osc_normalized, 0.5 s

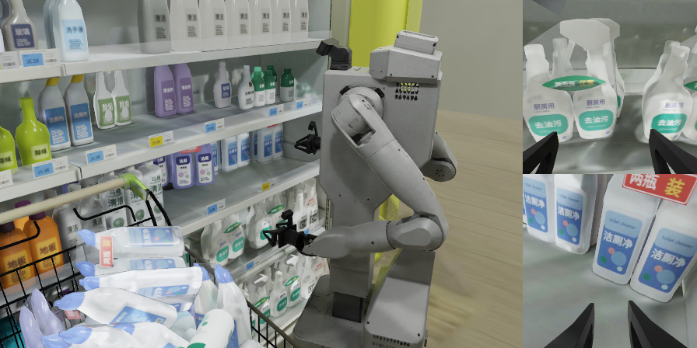R 343 -291 427, 98 0 -19, 4 -98 20, 27. L 311 127 191, 91 -40 -5, -40 -91 1, 73. Camera -272 1676 1031, 35 -87 -34, -93 -38 0

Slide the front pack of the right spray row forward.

[-0.051, -0.026, 0.001, 0.011, -0.017, 0.007, 0.40, -0.014, -0.270, -0.118, -0.113, -0.228, -0.196, -0.65]
